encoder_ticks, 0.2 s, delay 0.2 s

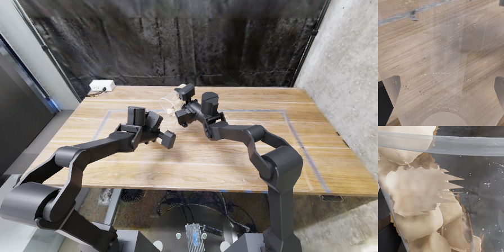R joints 26 120 77 44 -17 -99, 520 62 224, 72 69 3, -13 10 99, 73. L joints -10 93 51 5 19 13, 425 120 114, 69 -44 -57, -54 -84 1, 73. Camera -50 -1 642, 69 2 -72, 2 -100 -1
2344,3408,2926,2548,1851,920,73,1936,3106,2632,2101,2261,2194,73

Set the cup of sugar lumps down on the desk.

2360,3393,2912,2568,1865,812,72,1937,3113,2602,2178,2272,2182,71
